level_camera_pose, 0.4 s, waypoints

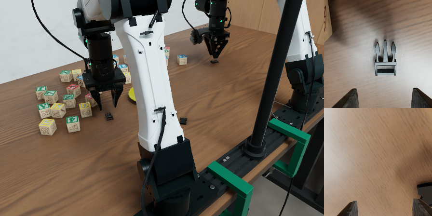R 199 399 951, 1 100 -6, -23 6 97, 38. L -149 406 610, 0 100 -1, 92 1 38, 38. Camera 456, 0 56 83, 100 0 0
R550600488501600494477506597038 L463602403500600499592501538038

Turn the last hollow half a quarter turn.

R552598499500600498522502598037 L463602403500600499592501538037
